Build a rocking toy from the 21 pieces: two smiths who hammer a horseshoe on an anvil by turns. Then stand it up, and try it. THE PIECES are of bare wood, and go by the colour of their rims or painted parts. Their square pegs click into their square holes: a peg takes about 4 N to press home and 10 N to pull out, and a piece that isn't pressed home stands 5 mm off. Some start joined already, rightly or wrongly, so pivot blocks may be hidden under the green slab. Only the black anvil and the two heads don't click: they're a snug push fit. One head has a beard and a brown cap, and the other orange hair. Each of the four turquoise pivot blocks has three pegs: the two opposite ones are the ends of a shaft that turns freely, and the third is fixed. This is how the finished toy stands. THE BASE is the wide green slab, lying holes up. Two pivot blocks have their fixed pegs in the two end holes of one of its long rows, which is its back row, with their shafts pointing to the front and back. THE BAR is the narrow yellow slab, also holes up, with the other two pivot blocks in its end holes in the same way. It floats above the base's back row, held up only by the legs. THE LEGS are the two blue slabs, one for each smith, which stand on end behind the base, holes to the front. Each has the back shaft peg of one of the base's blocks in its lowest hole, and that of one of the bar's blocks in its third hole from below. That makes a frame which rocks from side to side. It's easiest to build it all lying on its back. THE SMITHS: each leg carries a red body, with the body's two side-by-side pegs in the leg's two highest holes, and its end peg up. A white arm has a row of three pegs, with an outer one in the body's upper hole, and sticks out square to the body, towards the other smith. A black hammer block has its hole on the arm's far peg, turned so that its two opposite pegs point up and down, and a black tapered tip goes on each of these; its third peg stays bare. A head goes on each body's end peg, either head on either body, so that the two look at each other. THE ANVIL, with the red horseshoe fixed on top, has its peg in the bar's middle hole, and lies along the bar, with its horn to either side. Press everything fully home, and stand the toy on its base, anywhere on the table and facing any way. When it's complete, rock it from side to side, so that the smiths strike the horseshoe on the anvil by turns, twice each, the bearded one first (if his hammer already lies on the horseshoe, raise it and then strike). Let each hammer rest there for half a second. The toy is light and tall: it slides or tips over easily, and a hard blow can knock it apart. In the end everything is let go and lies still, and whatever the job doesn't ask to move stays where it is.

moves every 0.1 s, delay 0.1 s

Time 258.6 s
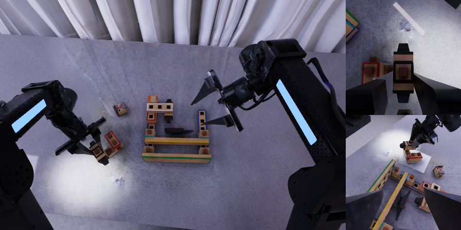C565 R510622302422560481460477589059 L429663290535586462422504438031

R503503499498500497500 L499500495
R503504499 L499500495
R502504499 L500500496
R502502499 L500500497
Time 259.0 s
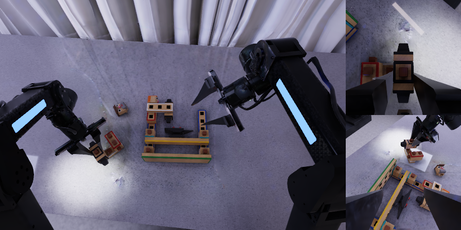C565 R510623302423561480460479589059 L429663289534585461421503438031

hold
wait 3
L500503500
L500505500
L500505500
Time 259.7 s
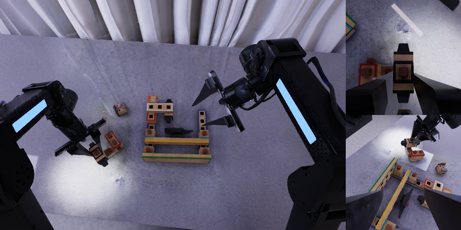C565 R511623302424561479460480589059 L429663288534585459421502438031

L500504501
L500503501
L500502501
L500502501
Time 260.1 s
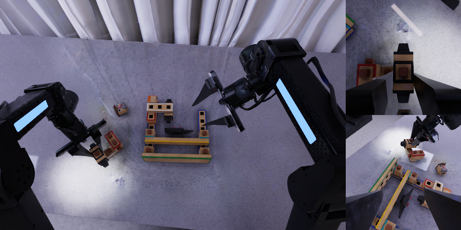C565 R511623302424561479460480589059 L429664288534585459421502438031

L500502501
L500502501
L500502501
hold
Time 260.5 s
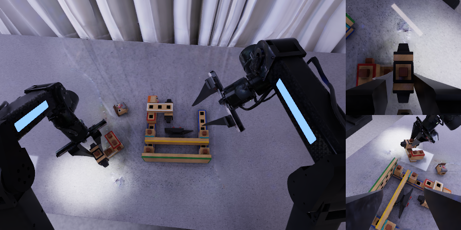C565 R511623302424561479460480589059 L429665288534585460421502438031

L500502500
hold
L500502500
L499502501
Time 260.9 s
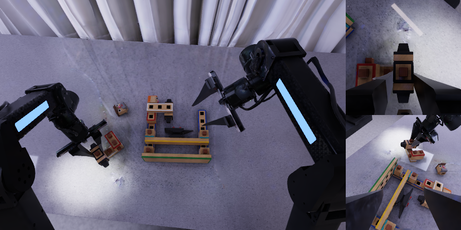C565 R511623302424561479460480589059 L429665288534585460421502438031

L498503501500500501490
L498502502
L498502502
L498502501
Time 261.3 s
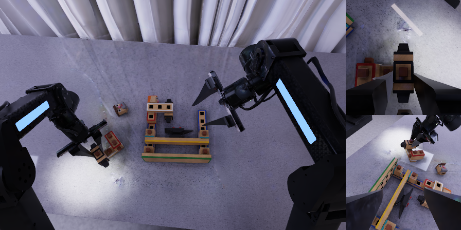C565 R511623302424561479460480589059 L429665288534585460421502438031

L498502501
L498502501
L498502501
L498502501
L498501501
L499503500
L500504499
L499507500
L498510501
L497511502501501501490
L496513503502501502490
L494516504502502504490
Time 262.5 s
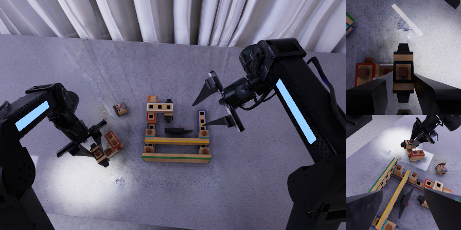C565 R511623302424561479460480589059 L429665288534585460422502438031

L493517505503502504490
L493516505503502504490
L493516505503502504490
L493516505503502504490
L493516505503502504490
L494516505503502504490
L493516505503502504490
L493516505503502504490
L493516505503502504490
L497510502501501502490
L501503500500501500490
L499508501501501501490
L497512501501501502490
L496515502501502503490
L494517504502502504490
L492519505503502505490
L491521506503503506490
L489523507504503506490
L489523507504504507490
L489523507504504507490
L489523507504503507490
L488523507504503507490
L489523507504504507490
L489523507504504507490
L489523507504503507490
L488523507504503507490
L489523507504504506490
L495512503502503503490
L501502499500501500490
L498509501501502502490
L496515502502502503490
L494517503502503504490
L492519505503503505490
L490521506504503506490
L489524507504504507490
L487526508505504508490
L485528509505504509490
L484529510506505509490
L484529510506505509490
L484529510506505509490
L485528510505505509490
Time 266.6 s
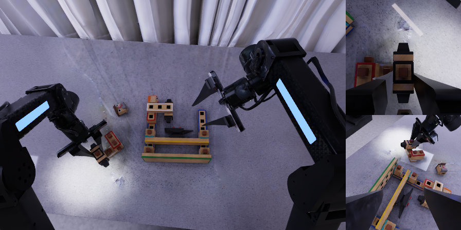C565 R511623302424561479460480589059 L429666289534585460422502437031

L485528510505505509490
L485528510505505509490
L484527510506504509490
L485527509506504509490
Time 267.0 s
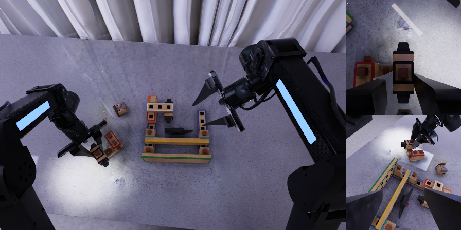C565 R511623302424561479460480589059 L429666289534585460422502437032

L485527509506505509490
L485526509505505509490
L485526509505504509490
L485525509505504509490
